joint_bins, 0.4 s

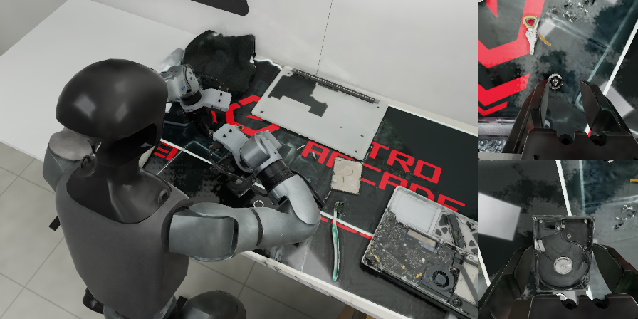R joints -61 -42 42 -18 23 71 51, 258 -42 48, 4 47 -88, 97 -25 -8, 70. L joints -78 34 -54 30 -7 50 -68, 350 76 33, 5 -34 -94, -96 -29 5, 36. Camera -205 -305 864, 50 26 -82, 47 -88 0

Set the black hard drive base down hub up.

110 144 152 138 120 144 124 184 127 127 126 129 130 129 129 109
